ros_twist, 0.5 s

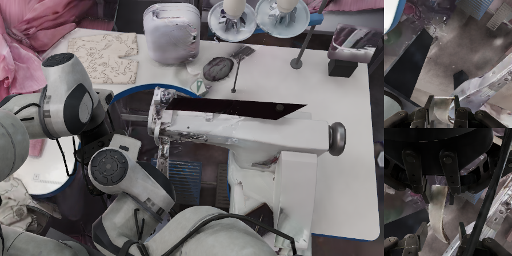R 258 255 136, 13 17 -98, 81 -58 0, 49. L 284 299 129, -27 -33 -91, 79 -62 -1, 32. Camera 91 -32 1200, 33 15 -93, 42 -91 0

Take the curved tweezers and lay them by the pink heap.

right_twist: {linear: {x: 0.000, y: -0.002, z: 0.000}, angular: {x: 0.01, y: -0.01, z: 0.00}}
right_gripper: {position: 0.052}
left_twist: {linear: {x: 0.000, y: 0.001, z: -0.001}, angular: {x: 0.00, y: 0.00, z: 0.00}}
left_gripper: {position: 0.000}
